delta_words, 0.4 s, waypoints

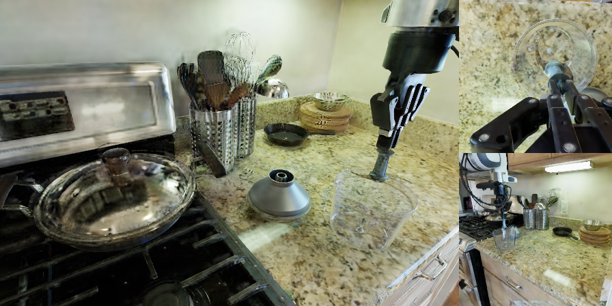R 266 172 382, 2 100 0, -83 2 -56, 13. Camera 371, 0 46 89, 100 -1 0

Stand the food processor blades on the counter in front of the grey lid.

R left 86 up 6 near 56 ccw 1 tipleft 1 close 13
